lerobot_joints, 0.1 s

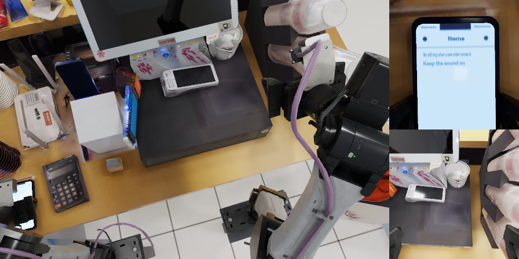R joints -40 66 114 -90 -33 -26, 203 -280 459, 83 2 -56, 3 -100 0, 89. L joints 57 99 45 -22 22 57, 221 452 14, 43 -2 -90, -5 -100 0, 72. Camera -26 -26 963, 33 -10 -94, -28 -96 0
{"right_j1.pos": -39.8, "right_j2.pos": 65.6, "right_j3.pos": 113.8, "right_j4.pos": -90.4, "right_j5.pos": -33.0, "right_j6.pos": -26.3, "right_grip.pos": 99, "left_j1.pos": 56.5, "left_j2.pos": 98.7, "left_j3.pos": 44.7, "left_j4.pos": -22.5, "left_j5.pos": 21.6, "left_j6.pos": 56.9, "left_grip.pos": 81}

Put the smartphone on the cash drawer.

{"right_j1.pos": -39.8, "right_j2.pos": 65.6, "right_j3.pos": 113.8, "right_j4.pos": -90.4, "right_j5.pos": -33.0, "right_j6.pos": -26.3, "right_grip.pos": 100, "left_j1.pos": 56.5, "left_j2.pos": 97.1, "left_j3.pos": 45.2, "left_j4.pos": -25.5, "left_j5.pos": 21.1, "left_j6.pos": 57.0, "left_grip.pos": 35}
